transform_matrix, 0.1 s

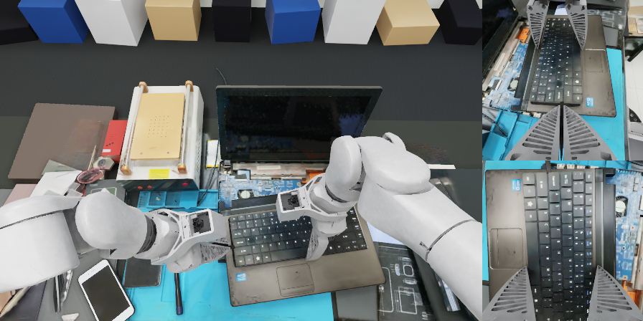R 600 -250 43, -1 7 -100, 99 14 0, 119. L 550 -65 82, 14 -44 -88, -98 -21 -4, 2. Camera 393 -108 752, 48 1 -88, 1 -100 0
right matrix: -0.139 0.990 -0.009 0.600 0.988 0.139 0.073 -0.250 0.074 0.001 -0.997 0.043; gripper: 0.119
left matrix: 0.170 -0.976 0.138 0.550 -0.870 -0.214 -0.445 -0.065 0.464 -0.045 -0.885 0.082; gripper: 0.002

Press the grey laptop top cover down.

left matrix: 0.172 -0.976 0.135 0.550 -0.869 -0.215 -0.445 -0.065 0.464 -0.041 -0.885 0.082; gripper: 0.000
